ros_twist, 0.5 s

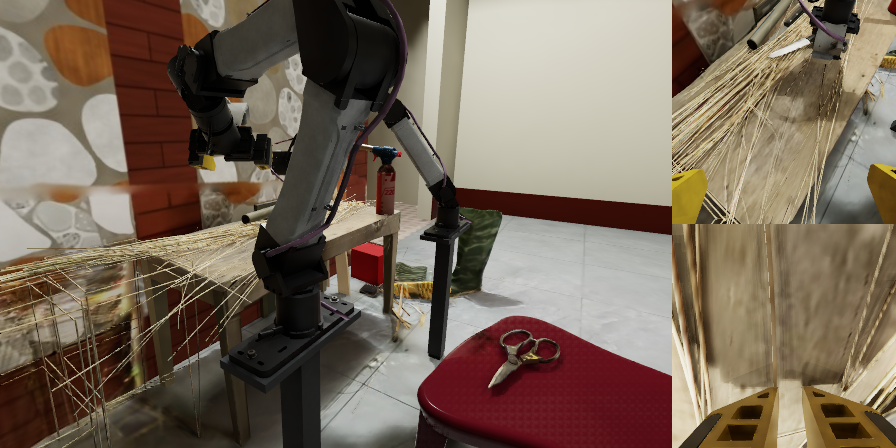R 371 -138 21, 2 1 -100, 95 33 2, 14. L 275 191 222, 45 -66 -60, -82 -57 1, 94. Camera -296 668 288, 55 -80 -25, -82 -57 0

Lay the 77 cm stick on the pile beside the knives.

right_twist: {linear: {x: -0.005, y: 0.000, z: 0.038}, angular: {x: 0.00, y: 0.01, z: 0.00}}
right_gripper: {position: 0.021}
left_twist: {linear: {x: 0.000, y: 0.000, z: 0.000}, angular: {x: 0.00, y: 0.00, z: 0.00}}
left_gripper: {position: 0.094}
